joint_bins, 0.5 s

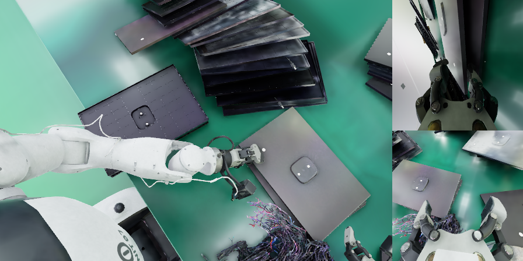R joints -66 -71 101 -97 -63 -23 62, 564 -327 181, 79 24 -56, 30 -96 1, 120. L joints 69 -76 -46 -87 146 -20 -20, 502 15 57, 80 -39 -46, -46 10 -88, 41. Camera 251 -13 908, 17 24 -96, 81 -58 0

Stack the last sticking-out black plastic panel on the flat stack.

128 128 128 128 128 128 128 255 154 150 123 82 121 110 116 89
